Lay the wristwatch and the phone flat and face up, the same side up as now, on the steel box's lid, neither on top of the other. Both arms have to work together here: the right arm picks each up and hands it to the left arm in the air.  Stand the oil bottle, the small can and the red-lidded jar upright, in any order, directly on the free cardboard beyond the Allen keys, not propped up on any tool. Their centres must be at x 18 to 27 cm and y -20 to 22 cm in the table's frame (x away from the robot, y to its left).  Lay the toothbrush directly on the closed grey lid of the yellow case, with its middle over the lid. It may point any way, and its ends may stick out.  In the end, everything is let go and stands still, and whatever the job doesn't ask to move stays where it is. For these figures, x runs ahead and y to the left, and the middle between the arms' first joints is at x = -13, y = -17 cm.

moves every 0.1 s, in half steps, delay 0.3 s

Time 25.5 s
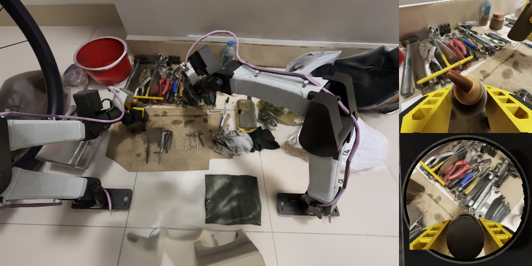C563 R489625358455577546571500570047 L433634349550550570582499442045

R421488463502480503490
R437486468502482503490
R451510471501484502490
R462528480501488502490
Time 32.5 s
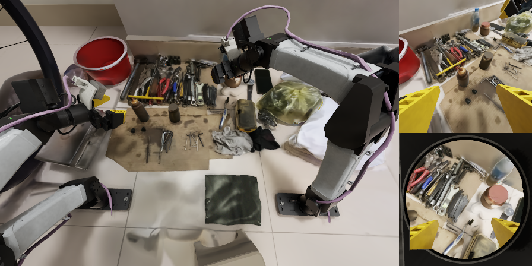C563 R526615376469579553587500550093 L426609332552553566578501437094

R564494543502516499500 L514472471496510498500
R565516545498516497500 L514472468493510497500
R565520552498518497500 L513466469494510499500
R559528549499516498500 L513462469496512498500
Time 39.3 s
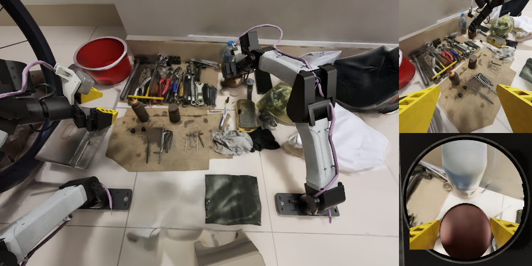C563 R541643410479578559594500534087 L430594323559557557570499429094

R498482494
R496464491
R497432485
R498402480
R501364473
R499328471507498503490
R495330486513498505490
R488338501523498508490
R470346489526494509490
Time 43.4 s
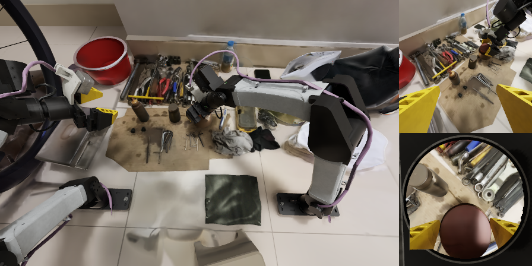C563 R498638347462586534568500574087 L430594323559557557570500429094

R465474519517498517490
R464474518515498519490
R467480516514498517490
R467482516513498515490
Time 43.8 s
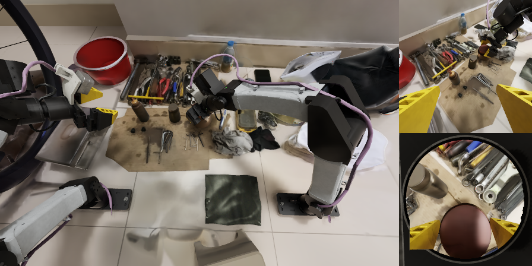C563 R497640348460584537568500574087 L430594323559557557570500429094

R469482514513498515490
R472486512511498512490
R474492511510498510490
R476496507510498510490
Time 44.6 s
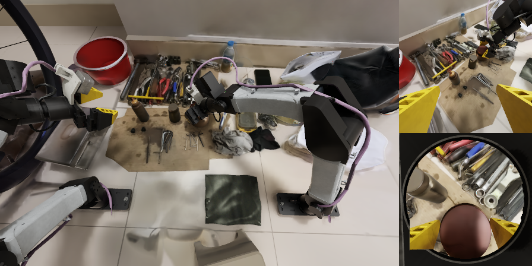C563 R495642349456580540568500574087 L430594323559557557570500429094

R484496501503498505490
R484498501503498505490
R484496501503498505490
R487496499
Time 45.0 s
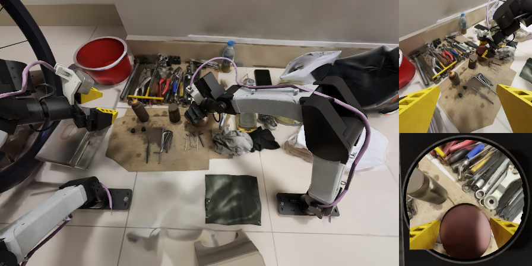C563 R495642350455580541568500574087 L430594323559557557570500429094

R492496498
R494496499
R494496499
R494496499
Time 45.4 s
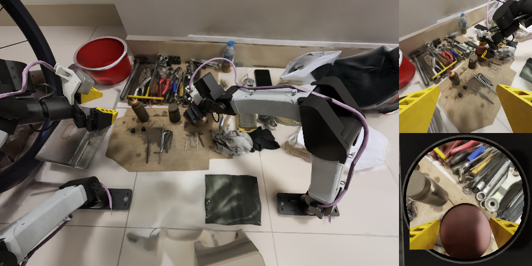C563 R494642350454578542567500574087 L430594323559557557570500429094

R496496498
R497496499
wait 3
R498496501501500502514
R498496501501500502508
R498496501501500502507
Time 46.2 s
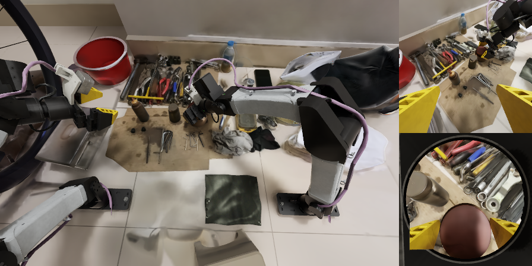C563 R493642350454578542567500574087 L430594323559557557570500429094

hold
R512486492
R518468487
R527436479
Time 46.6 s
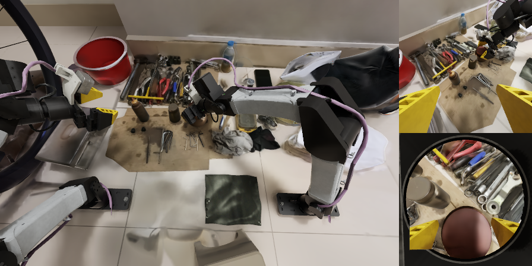C563 R492641350452577543567500574093 L430594323559557557570500429094

R534404472
R552382481499508498500
R568378489496516498500
R587414510494526495500
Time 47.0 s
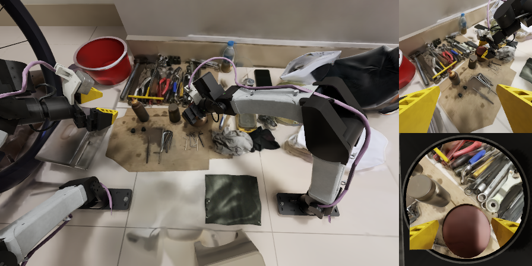C563 R493639349453578542567500574093 L430594323559557557570500429094

R599448531493536493500
R596474536492536491500
R596482540492540491500
R596478540493540493500
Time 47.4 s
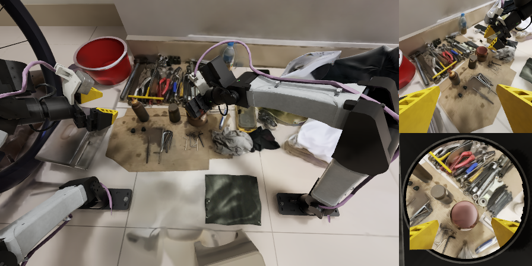C563 R499624347454577544571502571093 L430594323559557557570500429094

R587470537497538495500
R591462544498540497500
R594456544499542496500
R585454541501538497500
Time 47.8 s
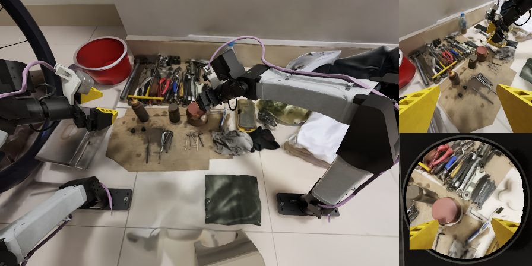C563 R512625353464581546582504557093 L430594323559557557570500429094

R590456542499540496500
R594460542497540495500
R588462536498538494500
R594468537497540492500
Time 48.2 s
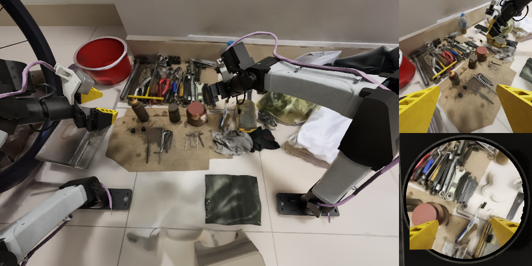C563 R523624359474583549591504541093 L430594323559557557570500429094

R596478536494540492500
R588484532493536493500
R594492537492540491500
R597506535488542489500
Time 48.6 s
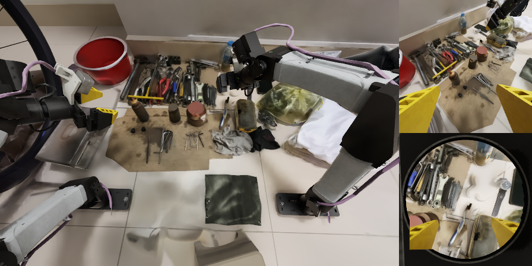C563 R533620365482583552597505525093 L430594323559557557570500429094

R589512531486538487500
R591526529486536487500
R588536529488536489500
R580540525489532491500
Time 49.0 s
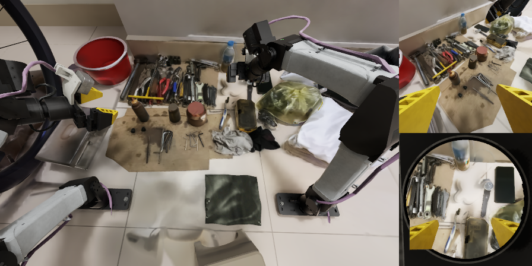C563 R544618372491584553600506507093 L430594323559557557570500429094

R565546520490526490500
R549544515493518490500
R536540514497512492500
R531532513500510493500
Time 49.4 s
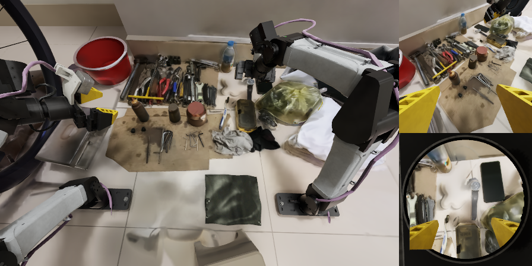C563 R554623377500587550600504492093 L430594323559557557570500429094

R530534508499508491500
R529536507497508492500
R528536505496508491500
R529534504496506491500
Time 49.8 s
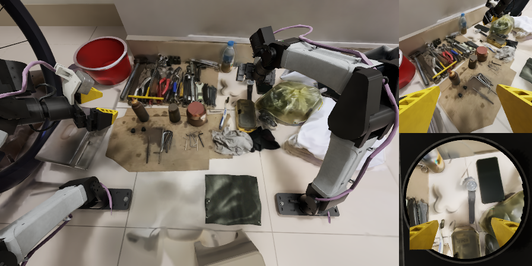C563 R556628379502587549599504488093 L430594323559557557570500429094

R528530502496506491500
R530530501497506492500
R528530502497506492500
R530528501496506491500
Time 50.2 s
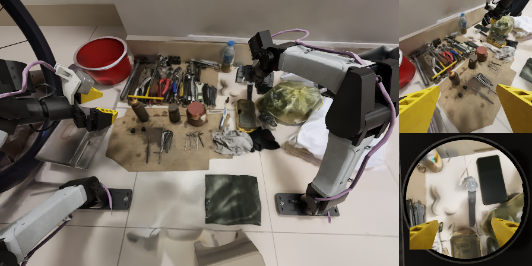C563 R556631380503587549599504487093 L430594323559557557570500429094

R527522501496506491500
R526516499496506491500
R528514498494506492500
R528514498494506492500
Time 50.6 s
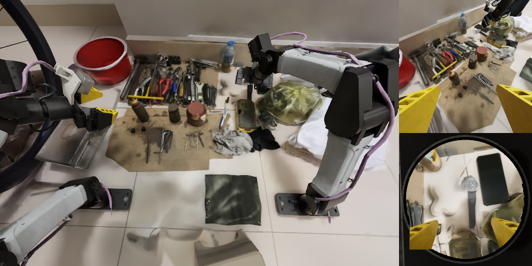C563 R556634380503587550599504487093 L430594323559557557570500429094

R528514498494506492500
R525512497494504492500
R518506495495502493500
R508502494
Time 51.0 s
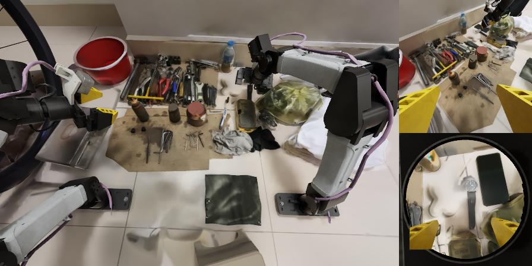C563 R557634380504587549599503486093 L430594323559557557570500429094

R502498496
hold
hold
R498496501
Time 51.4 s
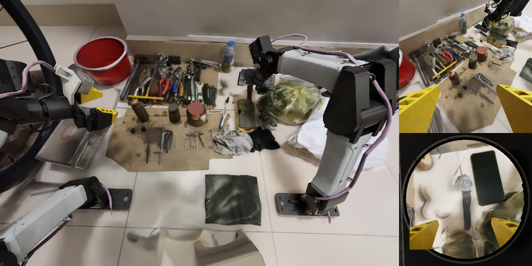C563 R560636380507588548599500484093 L430594323559557557570500429094

R497496502
R497496502
R497496502
R497496502
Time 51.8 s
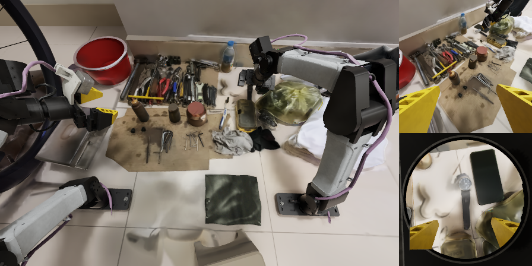C563 R560636380508588547599500484093 L430594323559557557570500429094

R497496502
R497496502
R497496502
R499496503
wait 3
R502510503501502502460
R507524507501502502460
R510540510501502502460
R512560511500502500481
R510578508497502499490
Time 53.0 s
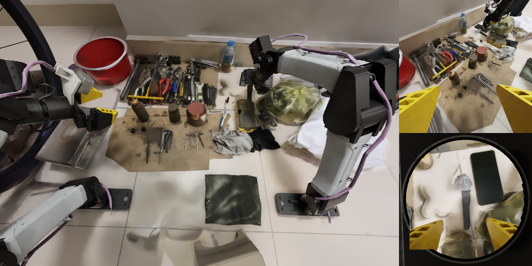C563 R560636380508588547599500485066 L430594323559557557570500429094

R508584504
R504562502
R503552505
R505544507
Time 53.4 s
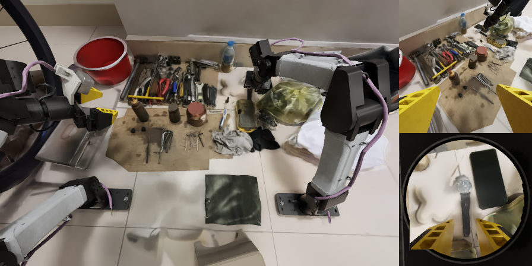C563 R561641382508587548599500484037 L430594323559557557570500429094

R506548505
R507552500
R508550497
R505544497
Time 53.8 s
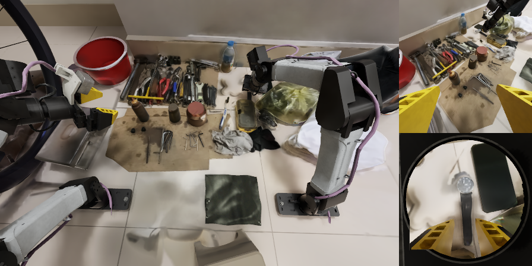C563 R560647384508587549599501484037 L430594323559557557570500429094

R507536495
R507536495
R508540494
R507542493
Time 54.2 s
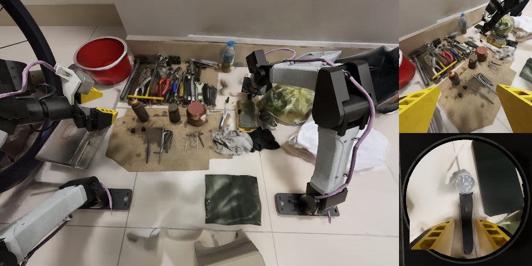C563 R561651384508587549599500483037 L430594323559557557570500429094

R506540491
R505534489
R505528489
R505526489
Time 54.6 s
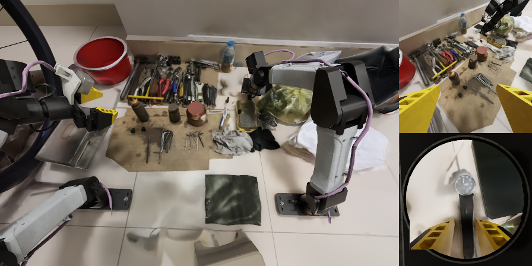C563 R561652385508587550599501483037 L430594323559557557570500429094

R506526488
R506526488
R505522489
R502514496
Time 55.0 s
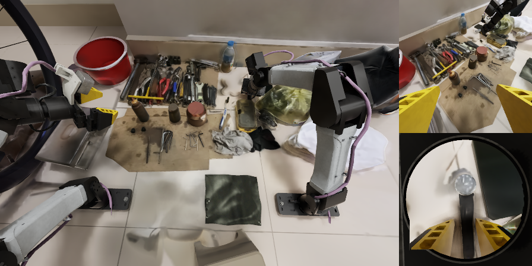C563 R561653385508587550599501483037 L430594323559557557570500429094

R501508497
R501508497
R501508494
R501508494
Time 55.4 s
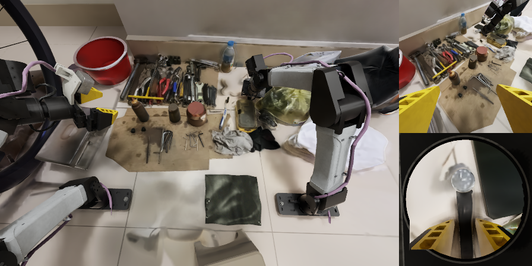C563 R561655384508587549599500483037 L430594323559557557570500429094

R501508494
R501508494
R501508494
R501508494
R501506494
R501506494
R501504494497500499463
R501502494497500499463
R501502494497500499475
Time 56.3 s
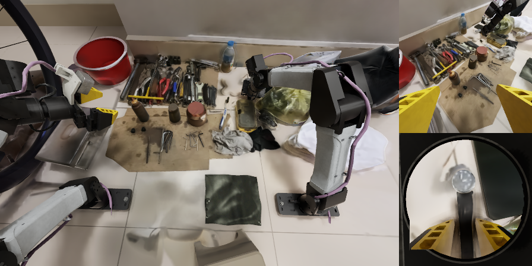C563 R561655385508587549599501483037 L430594323559557557570500429094

R501502494497500499475
R501502494497500499475
R501502494
R501500502 L512498499
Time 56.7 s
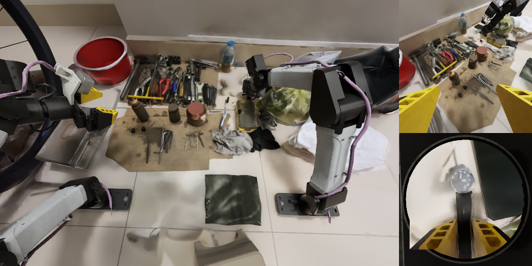C563 R561655385508587549599501483026 L430594323559557557570500429094

R502496510 L524494500
R502482513 L542488498501498502500
R501470516 L554480497502498503500
R501454512 L556474500503494505500
R500440510 L555474506503490505500
R500414510 L553470510505488504500
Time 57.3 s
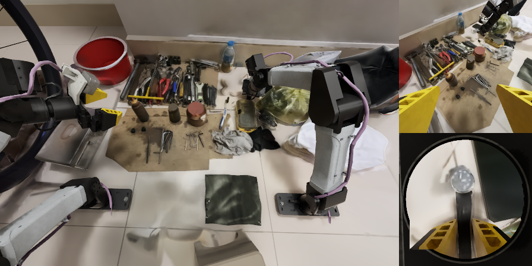C563 R561655386508587548599501483026 L435594322560558555568499427094

R499390516506500501490 L551462514508486504500
R496364519510498500490 L546456517509486503500
R495346521514498503490 L545452520511486502500
R496352515516498501490 L535458519512486499500
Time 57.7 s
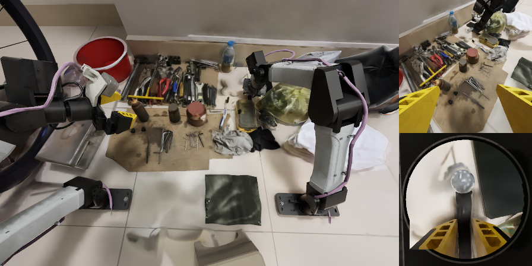C563 R562653384508590543599499484026 L446594319560561552566500425094

R484348499517486503490 L541458518510486500500
R471340486519474506490 L547458516510486500500
R472356491519476506490 L536456517512488499500
R474372498522480507490 L520458518512488496500
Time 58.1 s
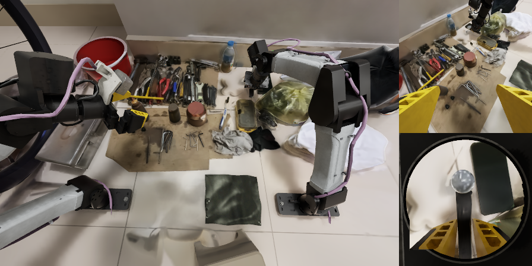C563 R562644385508591541599498485026 L455591319557562553566503425094

R465392488520472508490 L529458517510488498500
R449400475520460508490 L554452511510492498500
R438396463521450510490 L572448509512494499500
R427388465525444512490 L568448511512492499500
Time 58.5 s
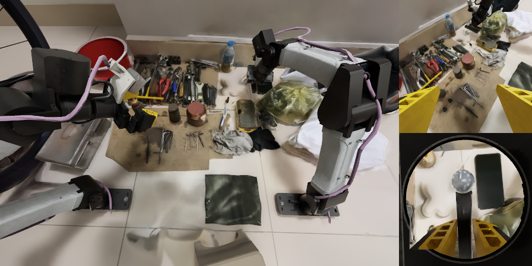C563 R560634383503591542600500494026 L461590319555564554568505426094

R423384473529440514490 L556452515510488498500
R425386472530440516490 L547454516512488496500
R426392471529440517490 L535460512509490496500
R424394468529440517490 L528462512509490496500
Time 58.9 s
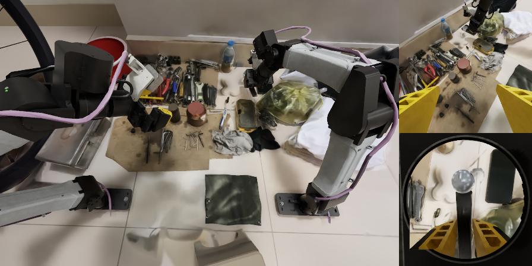C563 R556632376494592539599502512026 L471587318555564553566507425094

R423394466529440517490 L517464510508492494500
R422394461527438518490 L508468509508494494500
R424394460527438518490 L503472508507494495500
R425394455524438517490 L503472508507496495500
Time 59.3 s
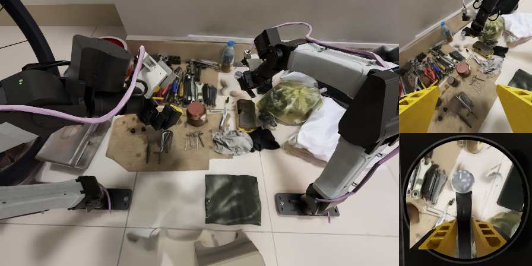C563 R547627369477590537591506541026 L478584319552564556567509426094

R428398448523438516490 L505472507507496495500
R427400444521438517490 L505474507507496495500
R427396444523438518490 L505480504505498497500
R428390445524438520490 L502490503
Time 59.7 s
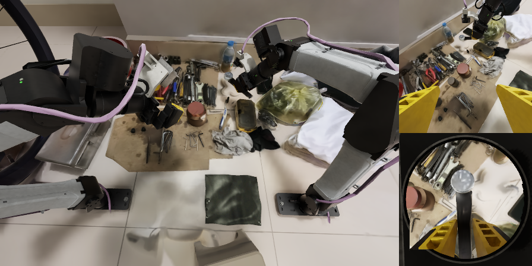C563 R539622364463587532576509564026 L478583319552564557568510427094

R428382445524438520490 L502496503
R428380445525438522490
R429386442522436521490
R431396439519436521490 L503496501
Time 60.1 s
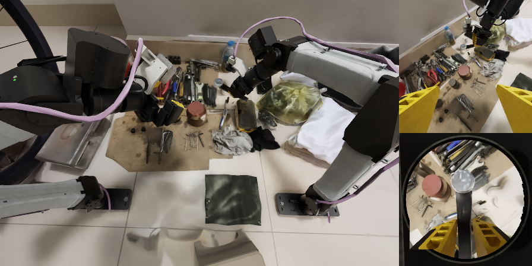C563 R531620356453586520555511583026 L479581320552562559569510428094

R433406435516438520490 L502496499
R432420433513438518490 L502496499
R436434432510440515490
R442438438507444514490
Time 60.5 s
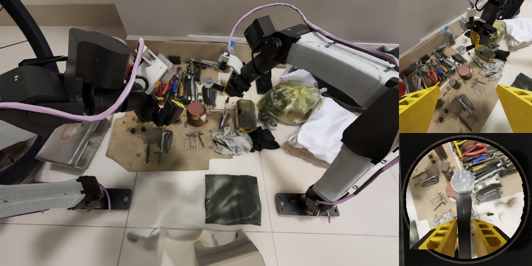C563 R522610350443582511529508595026 L479581320552562559569510429094

R456442448506456513490
R464442452506462513490
R468444454506468513490
R469446456506470513490
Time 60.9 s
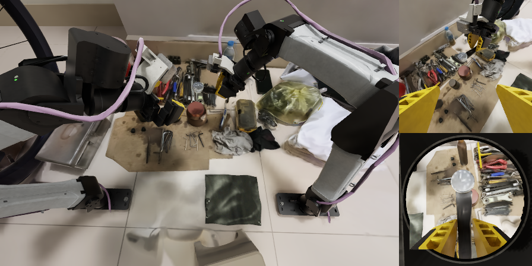C563 R513606344440580497503506600026 L479581320552562559569510428094

R471448462505476514490
R474450467505478514490
R476450468504480512490
R477452470504482512490
